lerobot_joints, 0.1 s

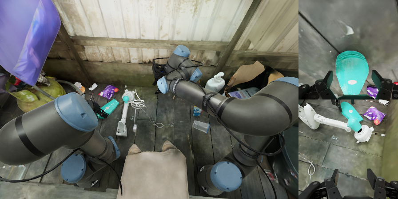R joints -55 -105 -104 -53 115 -67, 492 -14 167, -13 44 -89, 97 25 -2, 67. L joints -54 -89 -152 -24 68 253, 385 334 32, 29 -23 -93, 61 79 0, 88. Camera -81 -9 983, 52 3 -86, 5 -100 -1
{"right_j1.pos": -54.6, "right_j2.pos": -105.3, "right_j3.pos": -103.6, "right_j4.pos": -53.0, "right_j5.pos": 114.6, "right_j6.pos": -67.2, "right_grip.pos": 77, "left_j1.pos": -54.0, "left_j2.pos": -88.6, "left_j3.pos": -151.8, "left_j4.pos": -23.9, "left_j5.pos": 68.0, "left_j6.pos": 252.6, "left_grip.pos": 100}

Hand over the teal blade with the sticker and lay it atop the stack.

{"right_j1.pos": -54.6, "right_j2.pos": -105.3, "right_j3.pos": -103.6, "right_j4.pos": -53.0, "right_j5.pos": 114.6, "right_j6.pos": -67.2, "right_grip.pos": 76, "left_j1.pos": -54.1, "left_j2.pos": -88.0, "left_j3.pos": -151.7, "left_j4.pos": -24.6, "left_j5.pos": 68.0, "left_j6.pos": 252.6, "left_grip.pos": 100}
